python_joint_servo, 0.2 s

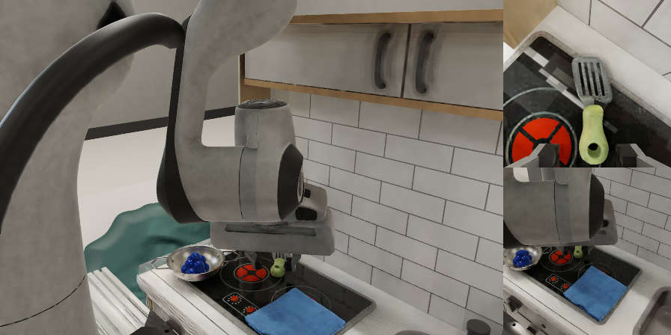R joints 21 38 -13 -150 -29 201 48, 390 95 25, 18 7 -98, 59 -81 5, 43. Camera -49 -335 398, 64 70 -32, 74 -67 0
arm.servo_j([0.359, 0.663, -0.229, -2.625, -0.512, 3.513, 0.838])
arm.gripper.move(0.043)

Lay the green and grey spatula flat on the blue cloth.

arm.servo_j([0.387, 0.696, -0.252, -2.607, -0.485, 3.550, 0.820])
arm.gripper.move(0.038)
